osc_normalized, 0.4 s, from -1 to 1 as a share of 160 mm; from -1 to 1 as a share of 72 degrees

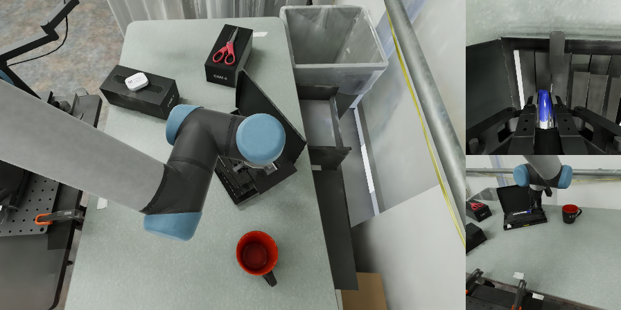R 674 12 46, 7 32 -94, -88 -43 -21, 13. Camera 597 -280 659, 3 45 -89, 100 -7 -1

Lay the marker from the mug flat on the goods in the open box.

[0.008, -0.002, 0.011, 0.000, -0.001, 0.002, 0.42]
